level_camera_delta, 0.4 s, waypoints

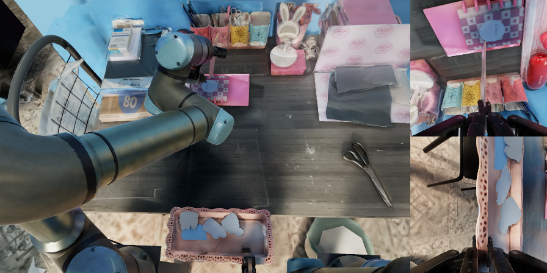R 28 830 49, -2 68 73, 3 -73 68, 11. L -45 646 625, 21 71 68, -95 0 30, 2. Camera 863, -9 89 45, 99 10 0

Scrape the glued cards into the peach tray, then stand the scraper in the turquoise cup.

R496492616487500500489 L500500500500500500498
